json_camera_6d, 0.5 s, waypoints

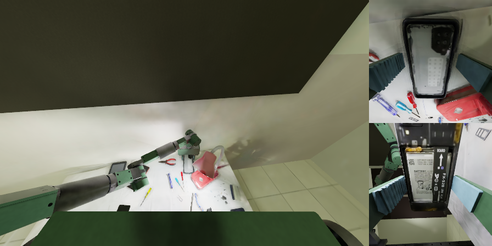R 38 446 484, -98 -12 16, 2 76 65, 73. L 30 277 820, 0 75 66, 100 -1 1, 86. Base. Camera 777, 0 -75 -66
{"right": {"position": [0.038, 0.446, 0.484], "rotation": [0.200, -0.640, 0.742, 0.017, 0.760, 0.650], "gripper": 0.073}, "left": {"position": [0.030, 0.277, 0.820], "rotation": [-0.015, -0.656, 0.754, 1.000, -0.011, 0.010], "gripper": 0.086}, "base": [0.000, 0.000, 0.000]}

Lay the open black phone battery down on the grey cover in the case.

{"right": {"position": [0.038, 0.446, 0.484], "rotation": [0.201, -0.638, 0.743, 0.019, 0.761, 0.649], "gripper": 0.060}, "left": {"position": [0.002, 0.270, 0.795], "rotation": [-0.014, -0.659, 0.752, 1.000, -0.011, 0.009], "gripper": 0.086}, "base": [0.000, 0.000, -0.001]}
